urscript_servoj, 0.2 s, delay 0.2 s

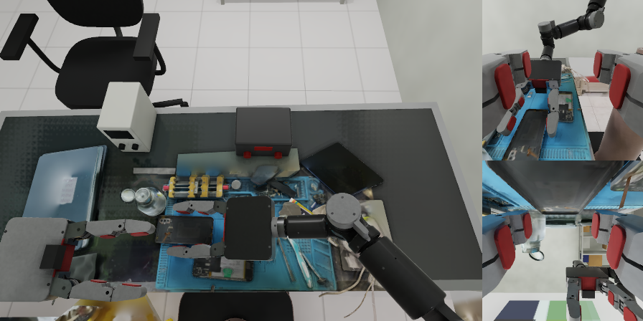R joints -66 109 -116 44 73 -53 -97, 377 136 31, 2 95 -32, -100 3 3, 94. L joints -91 -59 98 -89 -118 84 93, 298 147 203, 0 -100 -6, -100 0 -2, 99. Torso joints 77. Base. Camera 278 -53 732, 39 2 -92, 1 -100 -2
servoj([-1.1571, 1.8970, -2.0164, 0.7669, 1.2756, -0.9275, -1.6920]) # right
rq_move(28) # right
servoj([-1.5905, -1.0230, 1.7024, -1.5539, -2.0593, 1.4650, 1.6168]) # left
rq_move(18) # left
set_torso([0.077])
set_base([0.000, 0.000, 0.0000])

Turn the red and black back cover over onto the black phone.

servoj([-1.0490, 1.9629, -1.9501, 0.5288, 1.3554, -0.8887, -1.8446]) # right
rq_move(29) # right
servoj([-1.5896, -1.0179, 1.7010, -1.5746, -2.0643, 1.4585, 1.6007]) # left
rq_move(25) # left
set_torso([0.074])
set_base([0.000, 0.000, 0.0005])
